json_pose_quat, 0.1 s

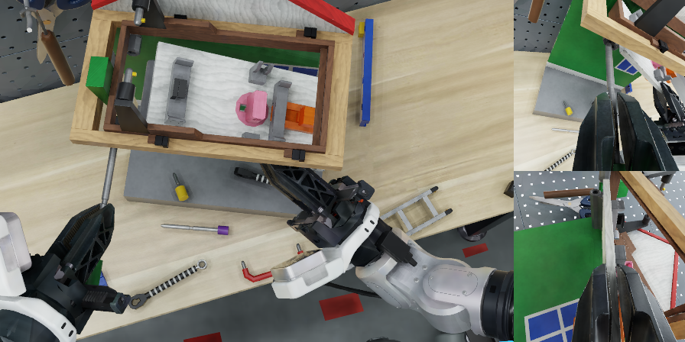R 283 5 190, 72 60 34, -20 -29 94, 7. L 256 156 239, 74 -53 -42, -29 -81 50, 6. Camera 116 59 791, 26 -6 -96, -24 -97 0
{"right": {"position": [0.283, 0.005, 0.190], "rotation": [0.312, 0.270, 0.508, 0.756], "gripper": 0.007}, "left": {"position": [0.256, 0.156, 0.239], "rotation": [0.306, 0.842, -0.013, 0.444], "gripper": 0.006}}

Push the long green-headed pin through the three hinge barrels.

{"right": {"position": [0.283, 0.006, 0.199], "rotation": [0.311, 0.263, 0.506, 0.760], "gripper": 0.000}, "left": {"position": [0.256, 0.154, 0.239], "rotation": [0.305, 0.843, -0.016, 0.443], "gripper": 0.000}}
